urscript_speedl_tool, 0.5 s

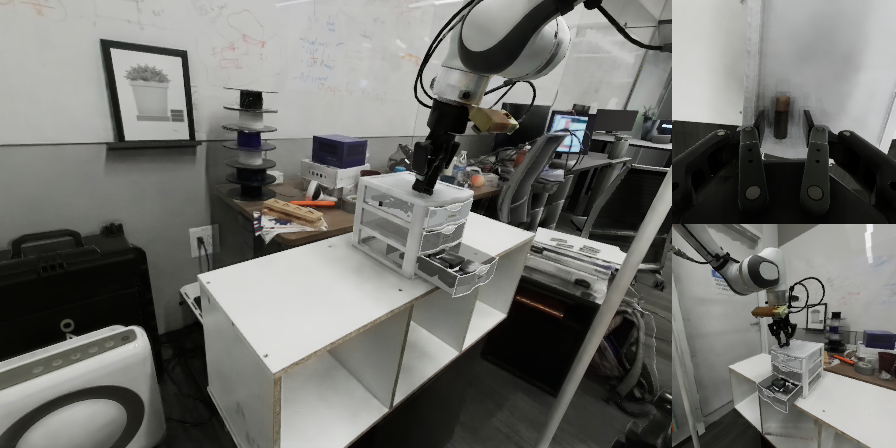R 198 167 654, -11 99 11, 71 0 71, 42. Camera 359, 3 38 92, 100 -8 0

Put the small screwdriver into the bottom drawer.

speedl(in_tool([0.000, 0.001, -0.001, -0.01, 0.00, 0.00]), a=5)
rq_move(255)
